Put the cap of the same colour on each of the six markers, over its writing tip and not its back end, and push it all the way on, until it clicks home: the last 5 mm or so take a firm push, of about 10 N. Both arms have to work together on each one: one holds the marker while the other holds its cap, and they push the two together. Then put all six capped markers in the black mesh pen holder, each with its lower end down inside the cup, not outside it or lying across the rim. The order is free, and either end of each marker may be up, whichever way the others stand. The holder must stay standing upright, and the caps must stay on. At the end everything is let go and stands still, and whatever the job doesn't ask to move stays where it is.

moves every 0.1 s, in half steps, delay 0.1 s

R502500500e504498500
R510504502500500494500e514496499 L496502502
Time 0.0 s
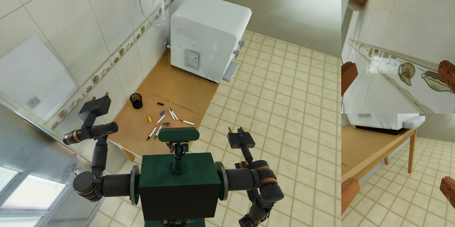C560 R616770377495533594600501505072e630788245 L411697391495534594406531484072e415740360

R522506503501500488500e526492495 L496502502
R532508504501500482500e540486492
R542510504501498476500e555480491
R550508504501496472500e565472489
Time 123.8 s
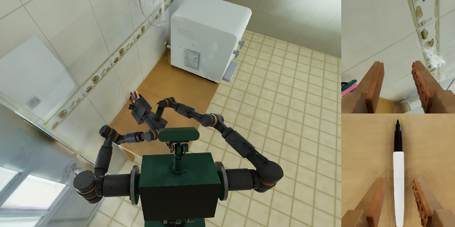C560 R473794377472593476415488551023e556703356 L445720403440494580541412524024e420759353

hold
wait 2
R498510500e494512496
R490528498e484534489
R488532495e484540489
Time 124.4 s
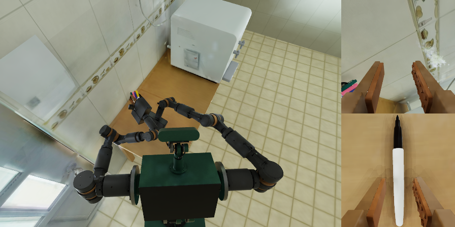C560 R473794378472593476415487551023e556703356 L445720403440494580541412524024e420759353

R494516496e492522494
R500504498
hold
hold
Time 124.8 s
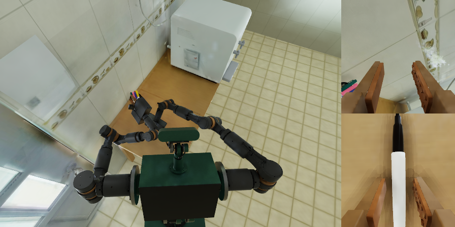C560 R472798376472593476415488551023e554708354 L445720403440494580541412524024e420759353

hold
R500500500500498500476
R500500500500498500476
R498500500500500500486
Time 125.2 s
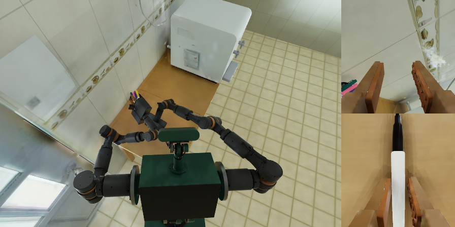C560 R472798377472593476414488550012e554707354 L445720403440494580541412524024e420759353

R500500500500500500490
R500500500500500500490
R500500502500500500490
R500476500
R500452500
R500466502489544487490
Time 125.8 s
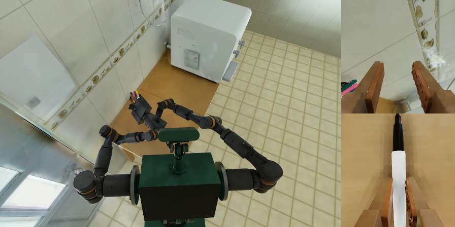C560 R472797376473593475414488550010e554707354 L445720403440494580541412524024e420759353

R500490502475588477490
R500500500471598475490
R500500500471598475490
R529478519483566487490
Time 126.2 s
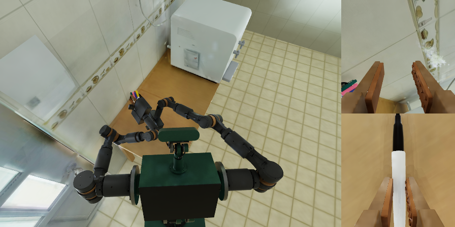C560 R472792377473593476452509587010e554703354 L445720403440494580541412524024e420759353

R560454539494536500490
R574444546496532500490
R574442548496532500490
R572444547496532500490
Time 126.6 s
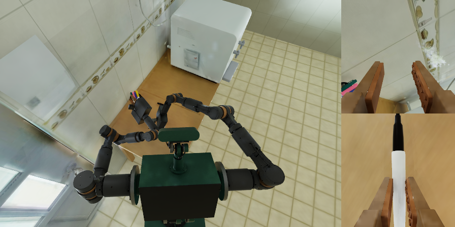C560 R484784384468592479493520598010e567687360 L445720403440494580541412524024e420759353

R572446543496532502490
R570444545498532502490
R570444545496532500490
R572444547496532500490
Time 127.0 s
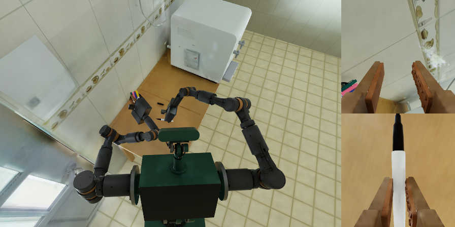C560 R498772393463592485517523596010e581673362 L445720403440494580541412524024e420759353

R572444547498532502490
R572446545498532502490
R570446545496532502490
R541468528498518500490
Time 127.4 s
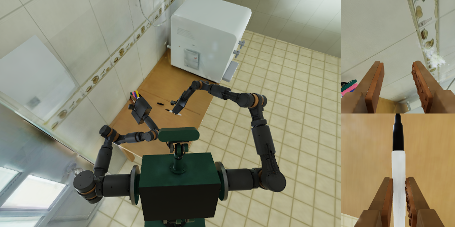C560 R513760403459591492539526588010e593663361 L445720403440494580541412524024e420759353

R512490509
hold
hold
hold
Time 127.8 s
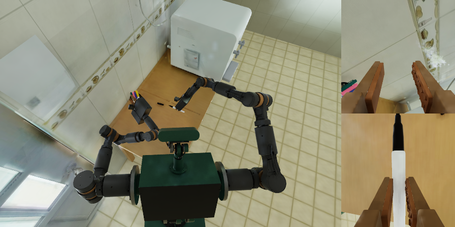C560 R517757406459591494544525586010e597660359 L445720403440494580541412524024e420759353

L500500504498500500500e502500500
L501504518494498500500e506498500
L500508536488498499500e510494502
L502514552480498499500e514492503
L501520564474498499500e520490503
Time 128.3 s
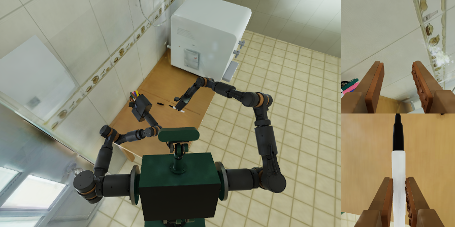C560 R517757406459591494544525586010e597660359 L445721409439500579540414531024e421758353

L501530574468498498500e524488503
L500544582464500494500e526486505
L502558586460504490500e528484503
L506574586457506486500e530484503
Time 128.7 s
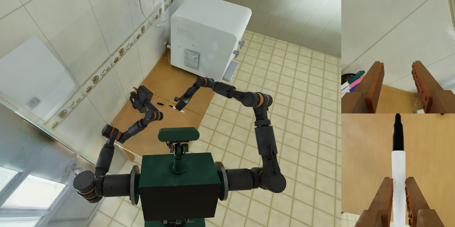C560 R517757406459591494544525586010e597660359 L446729426440522577538424552024e427755354

L514588579455510482500e532480504
L525600567453512478500e530480503
L535610556453514474500e532478504
L546616540455516470500e530480501
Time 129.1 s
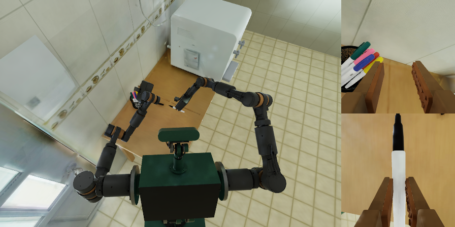C560 R517757406459591494544525586010e597660359 L450750443452556567534441573024e433751355

L561618523458516466500e530480501
L570612507460516464500e528480501
L578604496462516464500e526480501
L581590486468514466500e524480501
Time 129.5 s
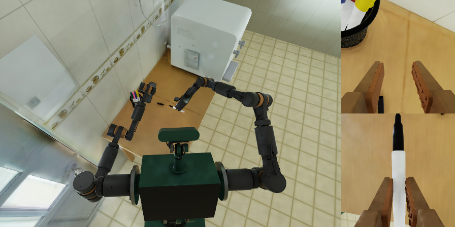C560 R517757406459591494544525586010e597660359 L464775448478584549531458585024e439748355

L583576476472512467500e522484499
L575564472475508471500e518486499
L563548475479506477500e514486501
L547532480485506483500e510490500
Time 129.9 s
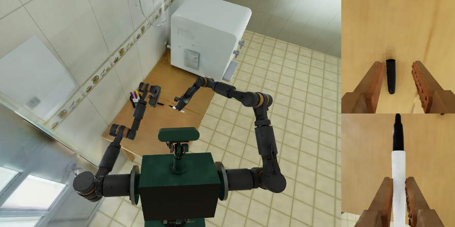C560 R517757406459591494544525586010e597660359 L479789444500594533529468590024e443745355

L529516487492504490500e506496498
L510506494e502502498
hold
hold
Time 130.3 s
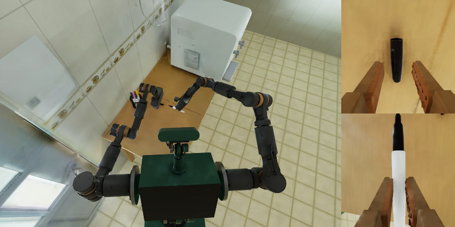C560 R517757406459591494544525586010e597660359 L485793441509596527529472591024e444743355

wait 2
L502510502e502498500
L510530506500504500500e504498500
L510534504e504498500
L504512502e502500500
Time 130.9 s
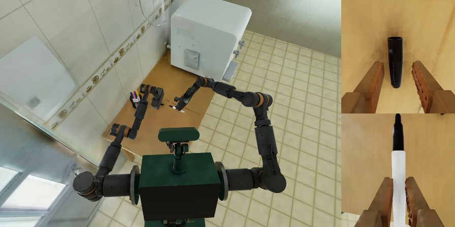C560 R517757406459591494544525586010e597660359 L486797442510596526530472591024e445743355

hold
hold
hold
hold
L500502500500500500476
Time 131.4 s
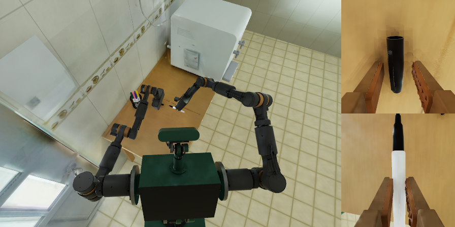C560 R517757406459591494544525586010e597660359 L487798442510596527531472591024e445743355

L500504500500500500476
L500504500500500500485
L500504500500500500489
L500502500500500500489
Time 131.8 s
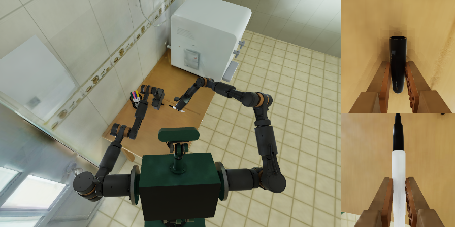C560 R517757406459591494544525586010e597660359 L487798442510596527531472591012e445743355

L500500500500500500489
L500474498
L500448498
L505442488
L509448472
L512454467
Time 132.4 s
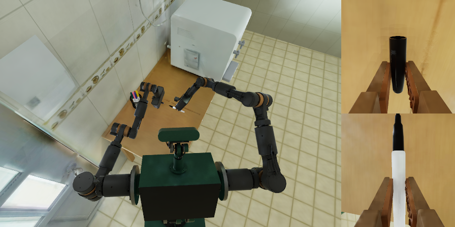C560 R517757406459591494544525586010e597660359 L487789439510596526532472591012e445742355

L512456467
L507474482497454488490
L504494496493410476490
L502500498489400471490
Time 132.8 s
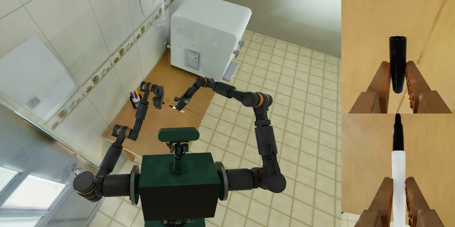C560 R517757406459591494544525586010e597660359 L489782434509596527506473596012e447744353

L502500498489400471490
L502500500491400472490
L502500500491400474490
L502500498489400471490
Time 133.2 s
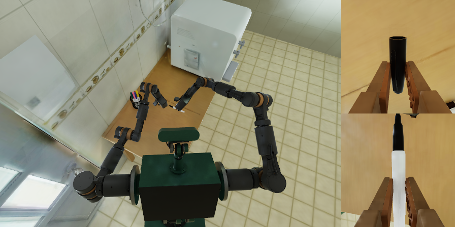C560 R517757406459591494544525586010e597660359 L489782434509596527439484577012e450744352

L504500498491400472490
L502500500491400474490
L502500500489400471490
L502500500489398471490
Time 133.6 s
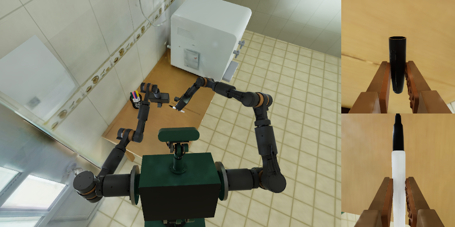C560 R517757406459591494544525586010e597660359 L489782434509596527400509500012e454744350

L502500498491400472490
L502500498491402474490
L502500500489400471490
L509476484505444474490
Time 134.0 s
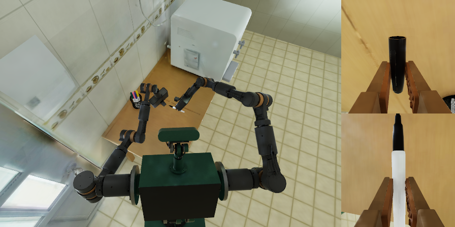C560 R517757406459591494544525586010e597660359 L489782434509596527427524436012e456744348

L511456469521488481490
L516456459523496481490
L514456461523494481490
L514454461525494481490
